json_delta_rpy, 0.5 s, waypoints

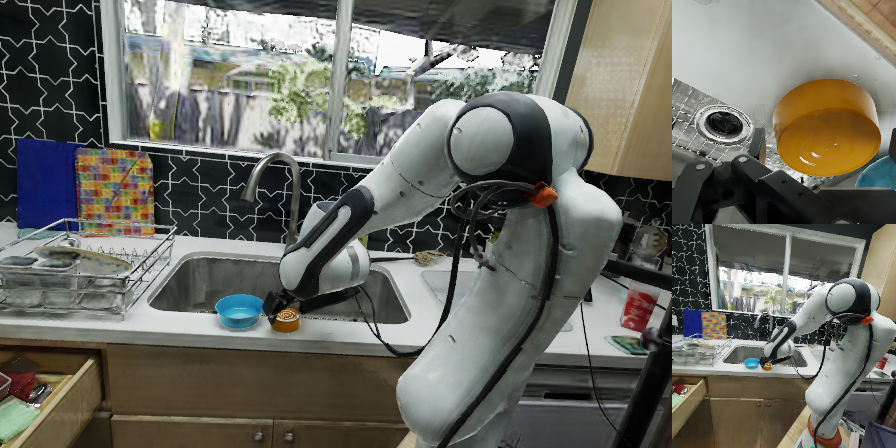R 465 -93 21, 36 -6 -93, 19 98 1, 88. Camera -100 486 513, 58 -76 -28, -77 -63 11

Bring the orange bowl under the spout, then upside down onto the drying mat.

{"arm": {"position": {"x": 1.3, "y": -0.7, "z": 0.6}, "rotation": {"roll": -0.1, "pitch": -0.5, "yaw": 0.4}, "grip": 0.99}}
